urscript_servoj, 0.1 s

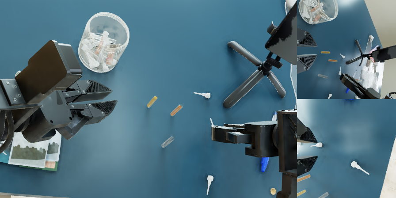R joints -36 -54 50 -117 67 -47 63, 397 -156 44, 39 15 -91, -23 97 6, 26. L joints -11 71 -39 -124 47 13 -15, 394 102 114, 42 -77 -49, -88 -48 0, 16. Camera 116 226 703, 43 -29 -86, 1 -94 33
servoj([-0.6255, -0.9362, 0.8778, -2.0497, 1.1681, -0.8198, 1.1007]) # right
rq_move(191) # right
servoj([-0.1923, 1.2381, -0.6861, -2.1699, 0.8252, 0.2299, -0.2547]) # left
rq_move(216) # left

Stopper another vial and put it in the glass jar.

servoj([-0.7102, -0.8850, 0.9239, -1.9630, 1.2087, -0.9370, 1.0767]) # right
rq_move(194) # right
servoj([-0.1385, 1.2628, -0.7005, -2.1491, 0.7917, 0.1314, -0.2767]) # left
rq_move(217) # left
